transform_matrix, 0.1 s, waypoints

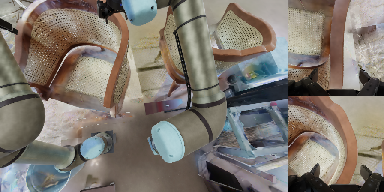R 557 37 898, 33 15 -93, 22 -97 -8, 88. L 614 573 813, 28 -7 -96, 23 97 0, 88. Camera 79 7 1313, 25 -10 -96, -14 -99 7
right matrix: 0.918 0.224 0.327 0.557 0.182 -0.971 0.155 0.037 0.352 -0.083 -0.932 0.898; gripper: 0.088
left matrix: -0.934 0.228 0.276 0.614 0.217 0.974 -0.068 0.573 -0.285 -0.004 -0.959 0.813; gripper: 0.088

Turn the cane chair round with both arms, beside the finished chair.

right matrix: 0.638 0.674 0.373 0.680 0.570 -0.739 0.359 0.028 0.518 -0.016 -0.855 0.897; gripper: 0.087
left matrix: -0.932 0.228 0.280 0.613 0.218 0.974 -0.067 0.572 -0.288 -0.001 -0.958 0.814
